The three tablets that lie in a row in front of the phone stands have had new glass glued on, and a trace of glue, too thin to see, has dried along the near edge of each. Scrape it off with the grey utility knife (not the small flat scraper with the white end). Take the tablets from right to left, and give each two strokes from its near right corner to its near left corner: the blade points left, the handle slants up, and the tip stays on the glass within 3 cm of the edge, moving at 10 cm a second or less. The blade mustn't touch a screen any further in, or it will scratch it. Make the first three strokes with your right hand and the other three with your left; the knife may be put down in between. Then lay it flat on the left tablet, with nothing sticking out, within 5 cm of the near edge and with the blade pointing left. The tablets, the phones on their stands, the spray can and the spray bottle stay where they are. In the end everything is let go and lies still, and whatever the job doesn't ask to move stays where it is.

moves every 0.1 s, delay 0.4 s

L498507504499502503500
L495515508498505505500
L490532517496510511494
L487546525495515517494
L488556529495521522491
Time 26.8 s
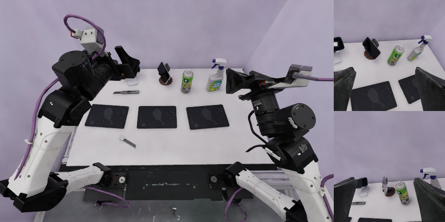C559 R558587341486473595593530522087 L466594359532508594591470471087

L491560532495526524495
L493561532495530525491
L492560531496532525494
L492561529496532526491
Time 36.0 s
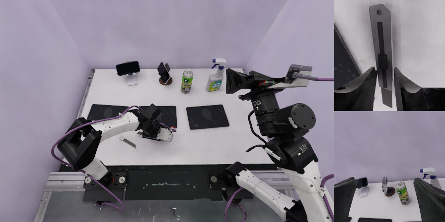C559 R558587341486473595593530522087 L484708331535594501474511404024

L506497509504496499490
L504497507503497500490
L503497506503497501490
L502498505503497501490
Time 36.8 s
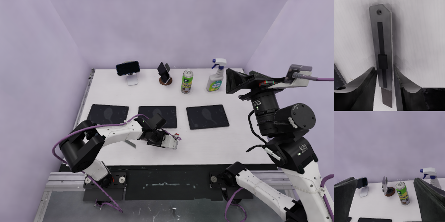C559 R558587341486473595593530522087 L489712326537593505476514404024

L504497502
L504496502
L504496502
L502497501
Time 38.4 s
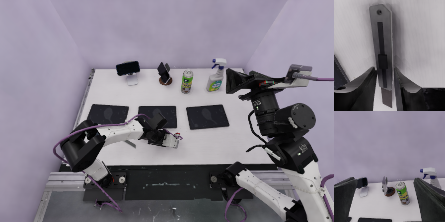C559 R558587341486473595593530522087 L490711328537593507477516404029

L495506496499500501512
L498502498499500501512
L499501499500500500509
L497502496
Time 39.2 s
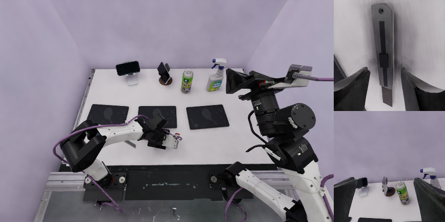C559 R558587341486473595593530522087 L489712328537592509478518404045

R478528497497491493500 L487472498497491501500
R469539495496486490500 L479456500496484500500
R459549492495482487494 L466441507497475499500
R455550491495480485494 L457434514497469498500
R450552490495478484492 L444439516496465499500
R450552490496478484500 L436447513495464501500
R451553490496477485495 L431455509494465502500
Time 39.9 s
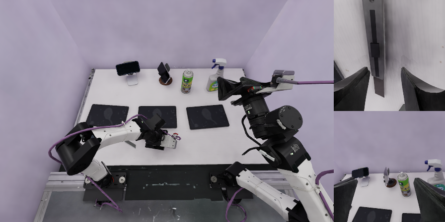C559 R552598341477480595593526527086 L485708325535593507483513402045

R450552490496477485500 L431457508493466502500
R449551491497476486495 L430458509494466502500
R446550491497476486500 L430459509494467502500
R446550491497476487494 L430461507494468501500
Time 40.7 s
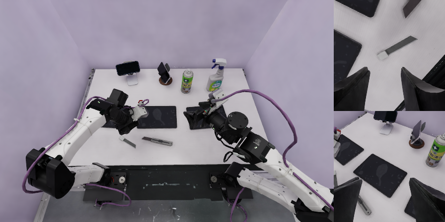C559 R524638337438513578579505562072 L449682335526594522550506414045

R449545489498475491500 L434468506493471499500
R450545490498475491495 L438471504493473499500
R451547490498474491500 L441471504494474499500
R453547491498474492495 L456477501494480499500
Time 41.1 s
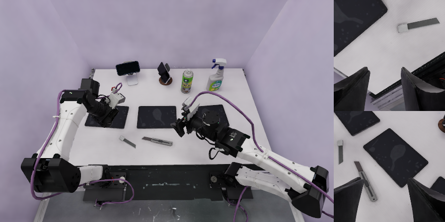C559 R510659335427533560564500577067 L426671338517595527578504437045

R453544492498474493500 L467481499495485500500
R457534495500476496495 L482488495496491500500
R461527498501478498500 L490491494497495500500
R470513499503484502500 L494492495498497501500
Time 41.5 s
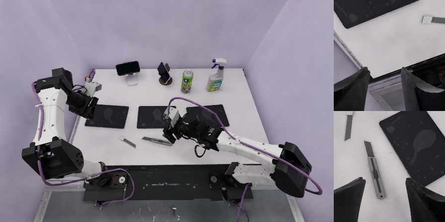C559 R498682331424552539546500589061 L406664341510596526593501462045

R476502501504489505500 L494492497499497501500
R481491501505492507500 L494492499500497502500
R482485502506494508500 L493493499500497502500
R485485502505495507500 L494494499
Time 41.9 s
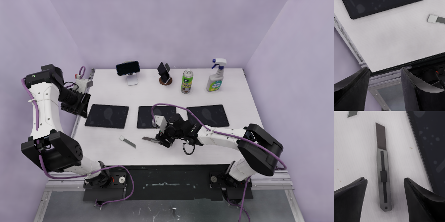C559 R491701329426564520528503596056 L402662341509597524595498470045

R487488501504496506500 L495497499
R488489500503496505500 L498500499
R489490500503496504500
R490491499502497504500
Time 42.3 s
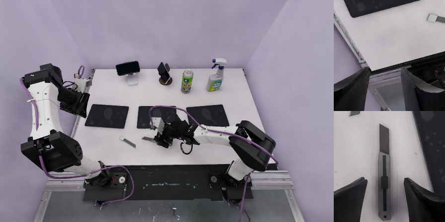C559 R489703329424563517523502597056 L401660341508597524596499471045

R492493500502498503500
R494494502
R496495503
R498497502
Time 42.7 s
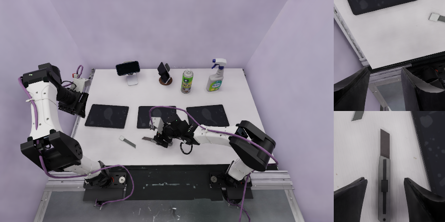C559 R487701329423561516521501598056 L400660341507597523596500473045

hold
hold
R502501500
R502501500
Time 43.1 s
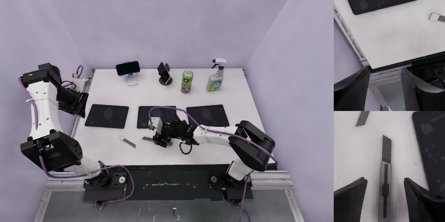C559 R485700329421559516520500598056 L400660341507597523596500473045

R502501500
R502501500
R502501500
R502501500
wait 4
R501501500
hold
R499509499
R497516498
R496525497
R496532497
R497530496
R497523498
R497515500501502502500
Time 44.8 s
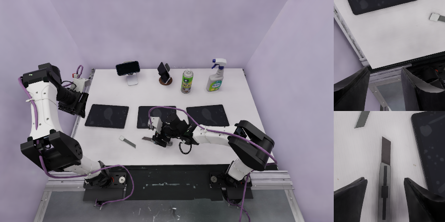C559 R485701329421559516520500598056 L400660341507597523596500473045

R497511500501502503500
R499511499
R502513497
R503513496
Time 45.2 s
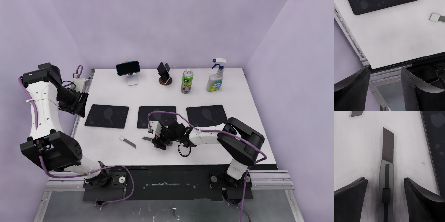C559 R484709328422561515519501598056 L400660341507597524596500473045

R504513495
R504513495499501499460
R505513495498501498460
R505514495498501498460
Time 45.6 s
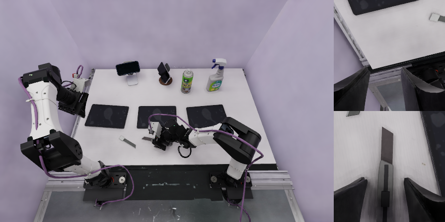C559 R484711329421559516519499598056 L400660341507597523596500473045

R506513495498501497478
R506513495498501497478
R506513495498501497478
R506513495498501497490
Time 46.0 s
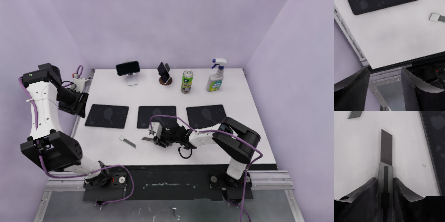C559 R484711329419557516519499598023 L400660341507597523596500473045

R506513495498501497490
R506513495497501496490
R507513495497501496490
R507513495497501495490
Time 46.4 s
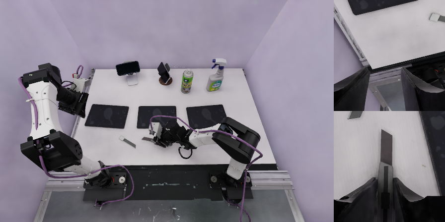C559 R483711329419556517519499598023 L400660341507597523596500473045

R507513495497501495490
R508513495497501495490
R508513495496500495490
R511499495496500495490
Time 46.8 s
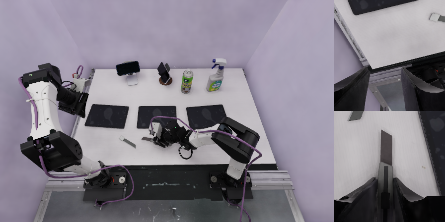C559 R483711329418555517519498598023 L400660341507597523596500473045

R513484496496500494490
R529472499496500491490
R544461504497499490490
R555455512499498491490
R562453518501497493490
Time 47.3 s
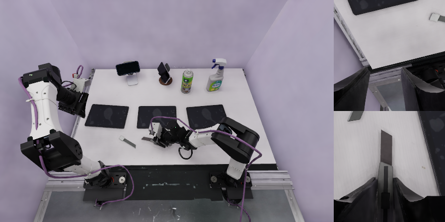C559 R483711329418555517520498598023 L400660341507597523596500473045

R565460516501495493490
R565466512501493493490
R565470510501491494490
R565471510501490494490
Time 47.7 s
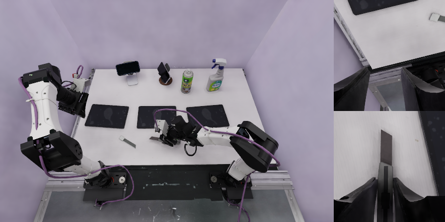C559 R497705329426565516522501597023 L400660341507597523596500473045

R565471510501490495490
R565472509502489495490
R565473507502489496490
R565474506502488496490
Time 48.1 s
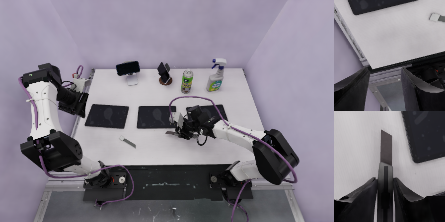C559 R519700335434573516524500597023 L400660341507597523596500473045

R564475506502488496490
R564477506501488496490
R564481505500489496490
R564482505500489496490
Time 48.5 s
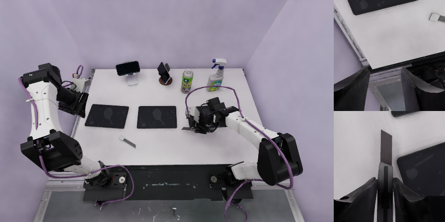C559 R541697341441579514523500597023 L400660341507597523596500473045

R564483506501490495490
R566484506501490494490
R567487506501491493490
R568489506500491492490
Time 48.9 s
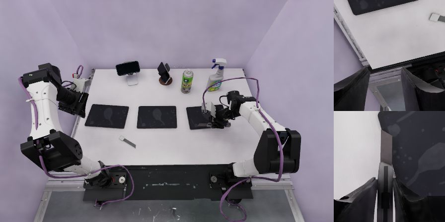C559 R563694346446584511519499598023 L400660341507597523596500473045

R563495505500491492490
R559499504500492493490
R540502500500493496490
R526503498501495498490
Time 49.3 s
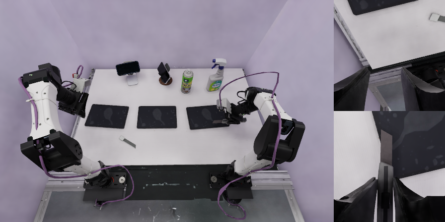C559 R584693351452587509515498599023 L400660341507597523596500473045

R510497497501496499490
R504491498502497500490
R503490498
R502490499
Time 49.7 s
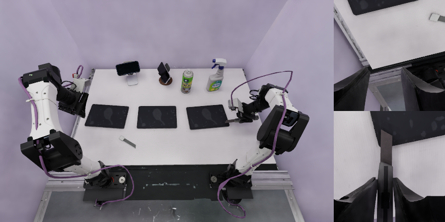C559 R601697354458590506511498599023 L400660341507597523596500473045

R502490498
R502489498
R501490498
R500490499
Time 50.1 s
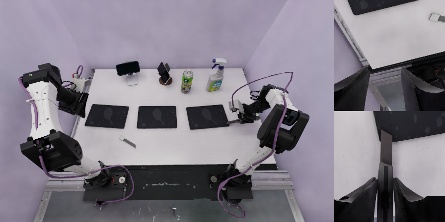C559 R602698354459591505508498600023 L400660341507597523596500473045

R499491500
R498492500
R498494500
R498495501
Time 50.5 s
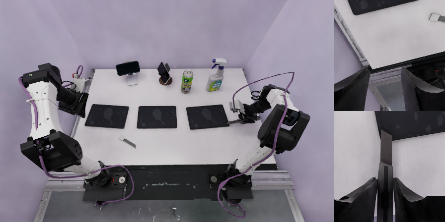C559 R603698353459591505507498600023 L400660341507597523596500473045

R498496501
R499497502
R500499501
R500500501
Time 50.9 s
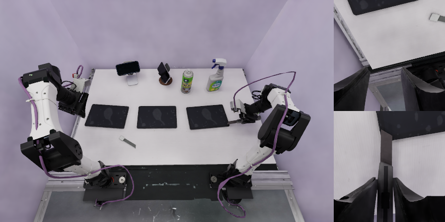C559 R603697353458591504507498600023 L400660341507597523596500473045

hold
hold
R505504502
R510507502
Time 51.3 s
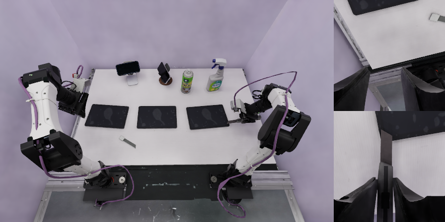C559 R603695353458590506507497600023 L400660341507597523596500473045

R509512505
R507517506500499499490
R503520506
R501518506
R500517504
R499515502
R499515501
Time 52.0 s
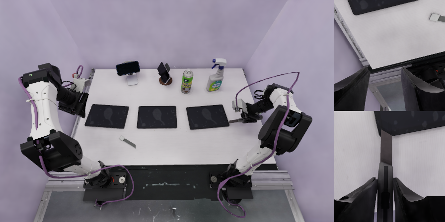C559 R605696354458591508509496600023 L400660341507597523596500473045

R499518501497499500490
R499521502497499499490
R499519501
R498515500
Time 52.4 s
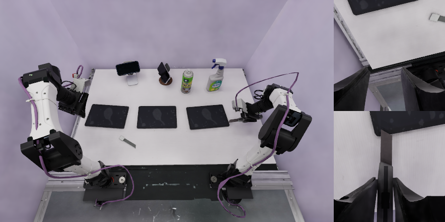C559 R606696355459591509509494599023 L400660341507597523596500473045

R498512499
R498512498497499500490
R497512497497499500490
R497513497497499500490
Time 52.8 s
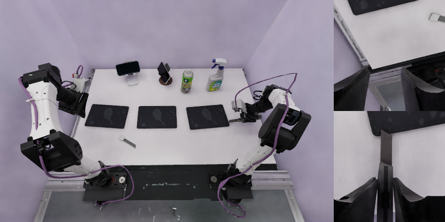C559 R606698356459591509509494599023 L400660341507597524596500473045

R497511497497499500490
R498508498
R500504499
R500504499
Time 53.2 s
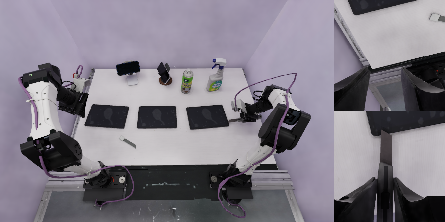C559 R606699356459591509508494599023 L400660341507597524596500473045

R500504499
R500503499
R500500500500500500490
hold
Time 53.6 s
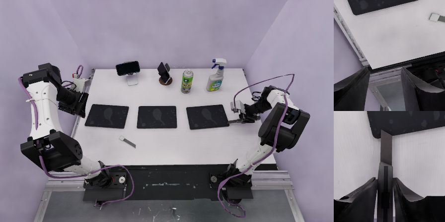C559 R606701356459591508508495600023 L400660341507597524596500473045

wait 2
R494498501
R488497502
R482496502
R475494502
R469495502
R469493501501502503490
R473490501503503502490
R475487501504504502490
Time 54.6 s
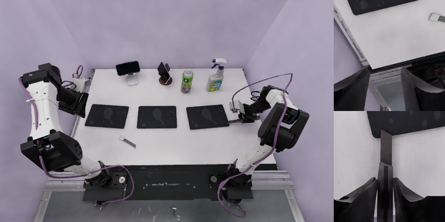C559 R604701356461592506507496600023 L400660341507597524596500473045

R475487502504504502490
R475487503505504502490
R476487504505504502490
R476488503505504502490
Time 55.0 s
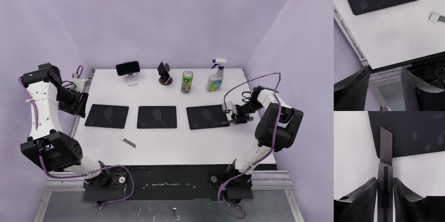C559 R596703355460592503505499600023 L400660341507597524596500473045

R476488504505503503490
R476488504505503503490
R475488504505504503490
R475488503505504503490
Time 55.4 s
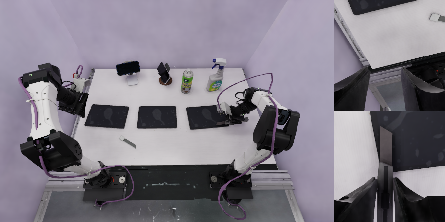C559 R589703354461592502505500600023 L400660341507597524596500473045

R475488503505504503490
R476489504505504503490
R476489505505504503490
R476489504505504503490
